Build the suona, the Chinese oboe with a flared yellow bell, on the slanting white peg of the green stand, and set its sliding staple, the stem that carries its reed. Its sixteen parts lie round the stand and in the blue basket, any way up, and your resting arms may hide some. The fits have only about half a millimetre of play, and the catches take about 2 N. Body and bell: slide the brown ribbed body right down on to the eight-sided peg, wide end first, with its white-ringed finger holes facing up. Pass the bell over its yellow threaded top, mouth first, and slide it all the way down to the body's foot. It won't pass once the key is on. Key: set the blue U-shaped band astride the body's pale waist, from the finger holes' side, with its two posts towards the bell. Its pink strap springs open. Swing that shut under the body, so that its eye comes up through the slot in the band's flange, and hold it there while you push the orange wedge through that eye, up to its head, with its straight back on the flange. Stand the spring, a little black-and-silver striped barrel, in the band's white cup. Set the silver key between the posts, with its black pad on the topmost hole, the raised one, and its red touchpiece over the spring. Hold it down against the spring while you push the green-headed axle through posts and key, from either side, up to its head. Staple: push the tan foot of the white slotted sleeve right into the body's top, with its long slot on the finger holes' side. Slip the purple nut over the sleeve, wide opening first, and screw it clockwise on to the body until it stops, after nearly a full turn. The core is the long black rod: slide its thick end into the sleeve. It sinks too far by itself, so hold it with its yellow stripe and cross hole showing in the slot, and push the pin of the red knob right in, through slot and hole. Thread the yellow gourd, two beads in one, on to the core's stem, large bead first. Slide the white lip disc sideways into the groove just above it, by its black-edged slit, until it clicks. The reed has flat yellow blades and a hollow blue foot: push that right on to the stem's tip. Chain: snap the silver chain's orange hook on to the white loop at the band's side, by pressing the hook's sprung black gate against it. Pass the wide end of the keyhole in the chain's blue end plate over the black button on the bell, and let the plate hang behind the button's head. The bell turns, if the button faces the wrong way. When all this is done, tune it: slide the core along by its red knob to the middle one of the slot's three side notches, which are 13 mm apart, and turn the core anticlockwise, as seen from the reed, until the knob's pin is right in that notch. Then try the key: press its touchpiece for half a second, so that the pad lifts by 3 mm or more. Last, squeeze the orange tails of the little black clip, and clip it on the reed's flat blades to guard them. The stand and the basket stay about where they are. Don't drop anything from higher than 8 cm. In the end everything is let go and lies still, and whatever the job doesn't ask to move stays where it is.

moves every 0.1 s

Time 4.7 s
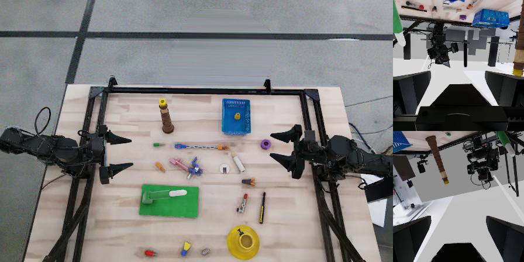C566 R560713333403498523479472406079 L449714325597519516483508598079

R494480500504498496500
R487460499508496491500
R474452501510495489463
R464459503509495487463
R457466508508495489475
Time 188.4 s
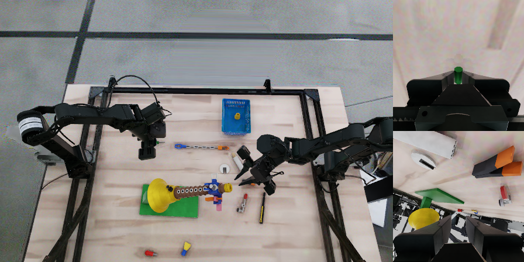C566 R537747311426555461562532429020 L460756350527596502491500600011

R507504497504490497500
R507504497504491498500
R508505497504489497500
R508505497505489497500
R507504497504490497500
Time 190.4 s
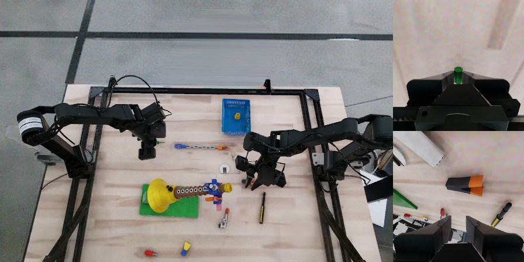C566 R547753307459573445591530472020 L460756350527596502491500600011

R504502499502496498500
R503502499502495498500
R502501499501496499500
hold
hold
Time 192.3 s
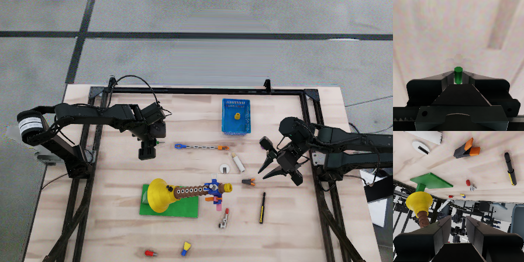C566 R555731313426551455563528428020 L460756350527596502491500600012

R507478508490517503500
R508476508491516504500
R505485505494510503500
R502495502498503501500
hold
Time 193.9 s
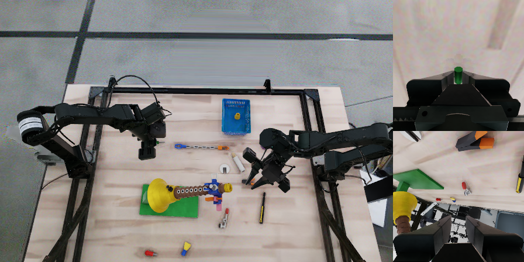C566 R544738304439559447578531445020 L460756350527596502491500600012

R481522484508485496500
R480521484509485496500
R488512491505491498500
R490511492505492498500
R489513491505491498500
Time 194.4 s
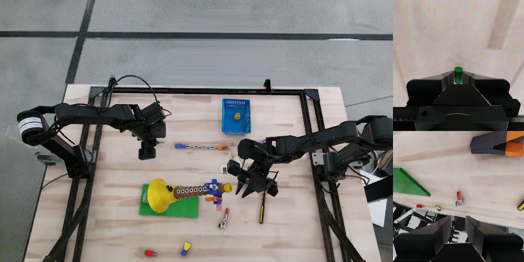C566 R536747298454568443589531465020 L460756350527596502491500600012

R488512490505490498500
R493507495503495499500
R495506496502496499500
R494507495503495499500
R493506495503495499500
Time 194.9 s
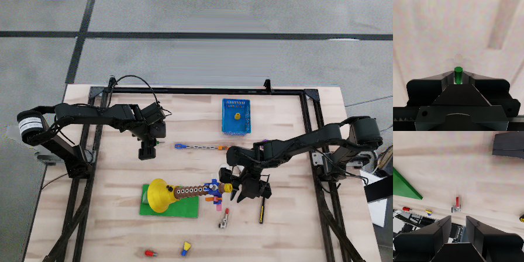C566 R533751295462572442592531477020 L460756350527596502491500600012

R495505497502496499500
R496504498502497499500
R497504498
R497503497501498500500
R497504498501498500500
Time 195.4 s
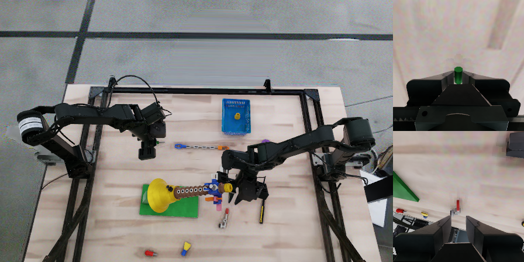C566 R531753294465574442594530482020 L460756350527596502491500600012

R496503498501498499500
R498502498
hold
hold
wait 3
R497507495501499500500
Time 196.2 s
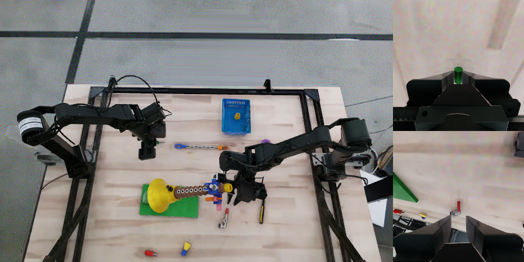C566 R530753293467575442594529484020 L460756350527596502491500600012

R494511491
R495511492
R495509494
R496508494
R497507494
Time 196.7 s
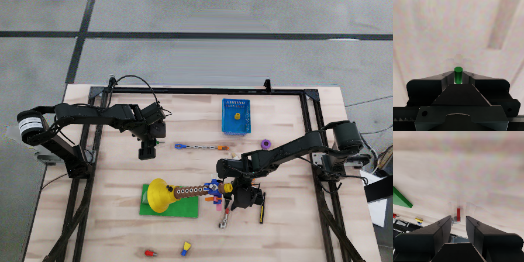C566 R528759289468575443594529485020 L460756350527596502491500600012

R498504497
R498503498
R498503498
R498503497
R499504497
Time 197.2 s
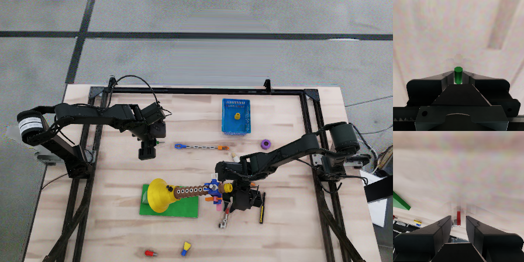C566 R527761288468575443594530485020 L460756350527596502491500600012

R499504497
R499503498
R500502499
hold
hold
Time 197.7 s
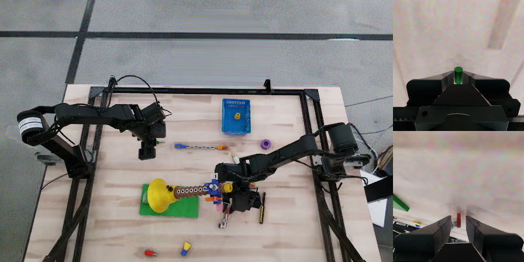C566 R527762287467575443594530485020 L460756350527596502491500600012

hold
R500500500500500500479
R500501500500500500479
R500500500500500500490
hold
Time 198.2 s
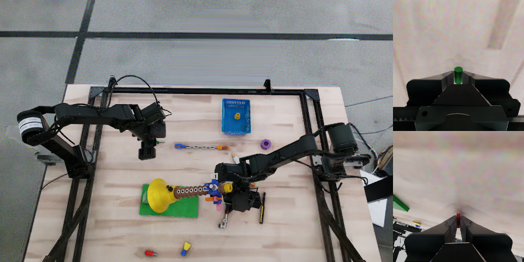C566 R527762287467575443594530485004 L460756350527596502491500600012

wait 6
R500497500 L504496497500500498490
R500494500 L507494493499500497490
R500492500 L509492491499500495490
R500491500 L510491491499501495490
R500492500 L510492491499501495490
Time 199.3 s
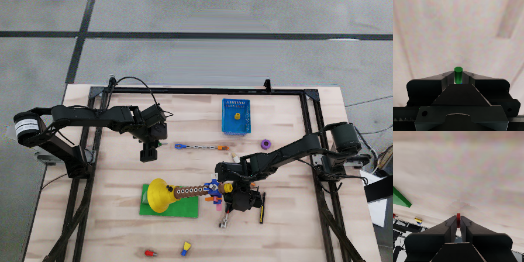C566 R527759287468575443594529485005 L464753347532595501492501600012

R499492500 L510491492499500495490
R499492500 L509491491499500495490
R500492500 L509492492499500495490
R499494501499501500496 L509492492499501496490
R498496503499502500496 L508492490498501496490
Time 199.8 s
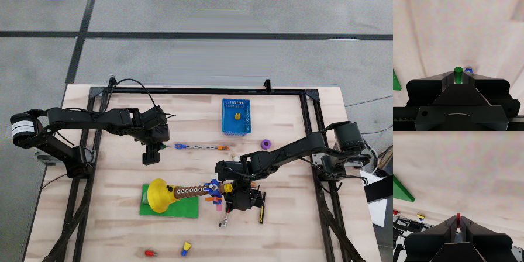C566 R527756287467575443594529485005 L469749343540592500493504600012

R498497503499503499496 L507491490498501495490
R498497503499503499496 L507491490498500495490
R498497504499503499496 L508491489499500496490
R498497503499503499496 L508491489499501496490
R497497504499503498496 L508490490499501495490
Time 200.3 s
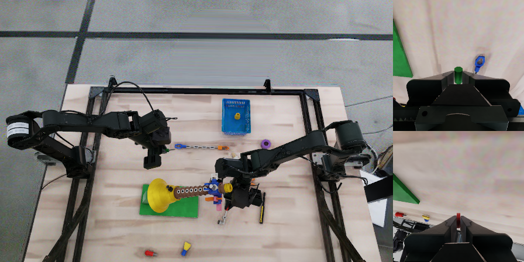C566 R526755289466575443594527479005 L472744337547588497494506600012

R498497504499503498496 L507491492498500495490
R498497504499503499496 L506492490498501496490
R498497504499504499496 L506491489498501496490
R498497505498504498496 L505491489497501496490
R497497505498504498496 L505490489497501496490
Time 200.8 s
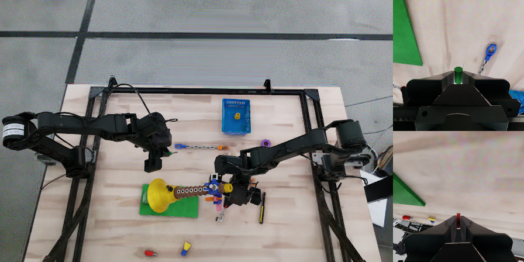C566 R525754291465575444593523473005 L475740332553584493496510599012

R497497505499504498496 L505490489498501496490
R498497505499504498496 L506490489498501495490
R498498505498504498496 L506491489497501495490
R498497505498504498496 L505492490498501496490
R497496505498504498496 L503492489498501497490
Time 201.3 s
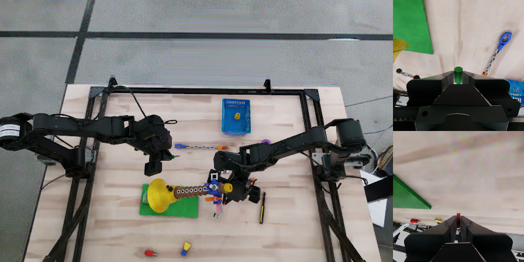C566 R524753294464575445592519466005 L478735327559580490498514599012

R497497506499504498496 L503491489497501497490
R498497506499504498496 L503490488497501496490
R498496505498504499496 L503489488497502496490
R497496505498504499496 L503490488497502496490
R498497506498504498496 L503490488497502496490
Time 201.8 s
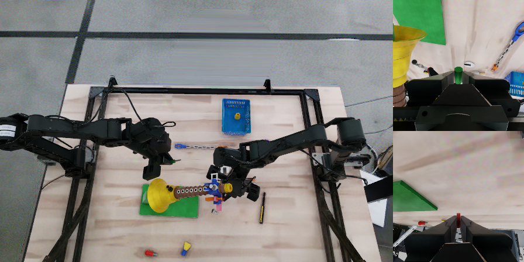C566 R524751296463575445590515459005 L480730322564575485502519598012

R498497506498504498496 L503490489497501496490
R498497505499504498496 L503492490497501497490
R498497504499504498496 L502491489497501497490
R498496505498504498496 L502490488497502497490
R498497506498505498496 L501490488497502497490
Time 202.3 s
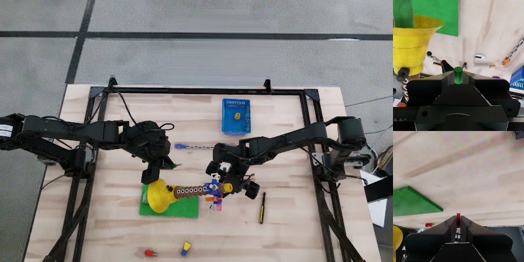C566 R523750299462575446587510452005 L481726316568571480505523597012

R498496506498505498496 L501490488497502496490
R498497505498504498496 L501490488497501496490
R498496505499504499496 L501491488497501497490
R498496505499504498496 L501490488496502497490
R498497505498504498496 L501491489497502497490
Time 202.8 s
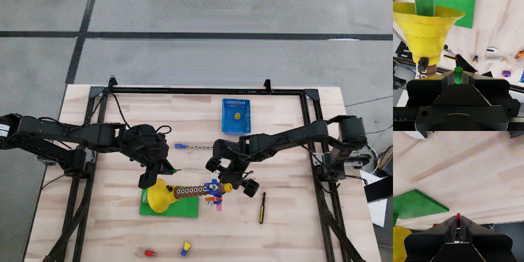C566 R522749302460575447584506445005 L482721310571565474509528596012

R498497506498504498496 L500491489497501497490
R499498506498504498496 L500490488496501498490
R498497505498504498496 L500490489496501498490
R498496505498504498496 L500490489496501497490
R498496505498504499496 L499490488496501497490
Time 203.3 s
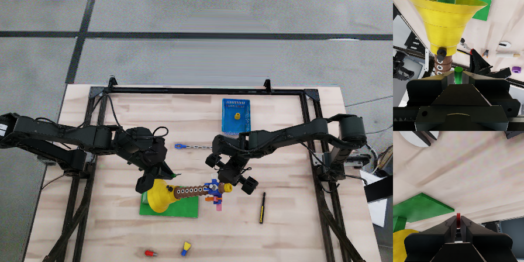C566 R522748304459575448580501439005 L482716305574560469512533594012

R499497506498504499496 L499489488496501498490
R499497506498504498496 L500490488496501498490
R498496506499504498496 L500490489496501498490
R499496505498504498496 L500491489496501498490
R499497505498505498496 L500490489496501498490
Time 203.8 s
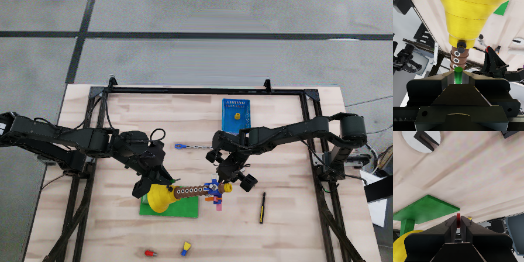C566 R521746307458575449575497434005 L482711299575555464514539591012

R499497506498505498496 L499490489495500499490
R499496505498504498496 L499489488495500499490
R499496506498504499496 L499489489495500498490
R498496506498504499496 L500489489495500498490
R499497506498505498496 L500490489495500499490
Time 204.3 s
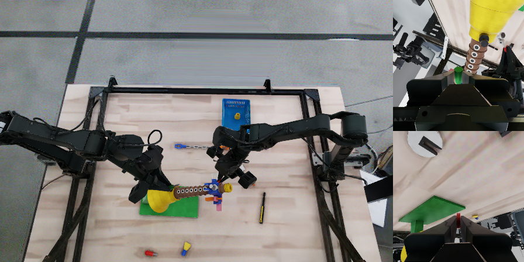C566 R521745310456575450569492428005 L481705293577550460516546587012

R499497505499504498496 L500492490495500499490
R499497506498504498496 L500491491495499499490
R498495507498505498496 L500491490494498500490
R499495508497506498496 L501490489493498501490
R499496507497506498496 L501490489493498501490
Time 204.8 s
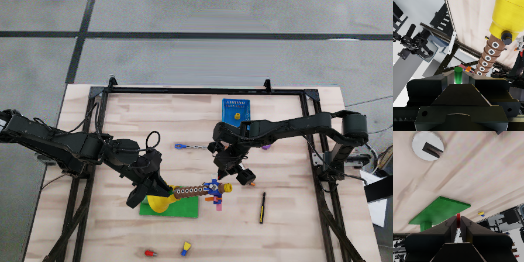C566 R520743313455575451562487423005 L482700288578546457514555583012

R499496508497506498496 L501489489493498500490
R499496507498505498496 L501492491494498500490
R499495509497506497496 L503492490493497502490
R499494511496508496496 L504491490492495503490
R499493513496510496496 L506490490491494503490
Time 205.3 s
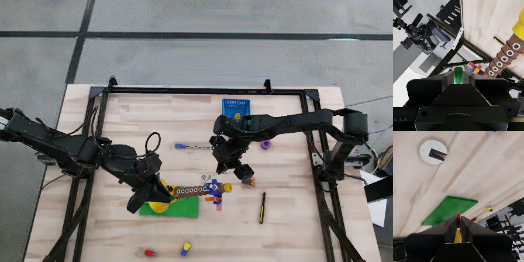C566 R520741318453575453551479417005 L483695283579542457507565576012

R500494510496508497496 L504493491493495502490
R500494510496508497496 L506495493493494503490
R500493512495509496496 L508496493492492503490
R499492513495510496496 L510495493491491504490
R499494509497507497496 L506497496494494503490
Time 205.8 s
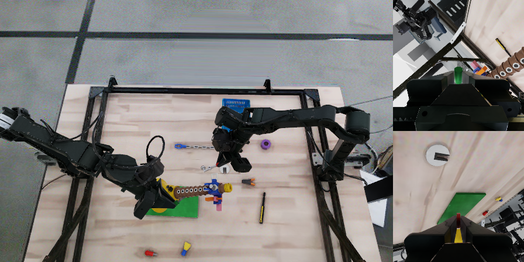C566 R520738323451575455536470412005 L487693279583541462494574567012

R500494509496507497496 L507498497495494502490
R500492511495509497496 L510500497494492503490
R500491513494511497496 L511500496493490504490
R500491512494511496496 L512501498493489504490
R500490512493512496496 L513502498493488504490
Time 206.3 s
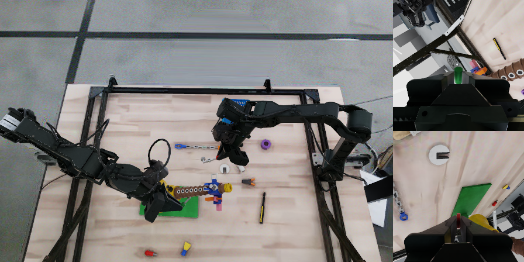C566 R520735329449574457519461410005 L492692278586543470481579558012

R500490510493511496496 L512503499493489504490
R500490510493511496496 L512503500493488503490
R500489510493511496496 L513504500493487503490
R499491509494510497496 L512504500495489503490
R499489508493511497496 L512504499494488502490
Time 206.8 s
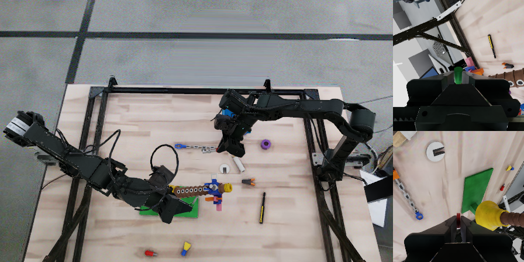C566 R520730333445573459499450413005 L498694278588545484466583544012

R499488508491512496496 L513505499493487502490
R499489506492509497496 L510504499495489501490
R498489505492509497496 L510504499494489501490
R497487505491511497496 L511505497494487500490
R498488504493510497496 L509504498494488500490
